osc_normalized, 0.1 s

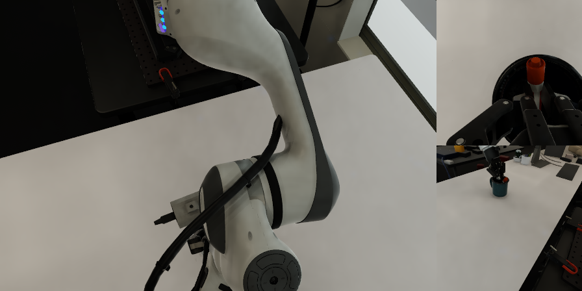R 602 -135 89, -50 -1 -87, -1 100 0, 18. Camera 832 -216 825, -47 18 -86, 35 94 0

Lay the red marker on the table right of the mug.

[0.000, 0.000, 0.000, -0.006, -0.003, -0.004, 1.00]
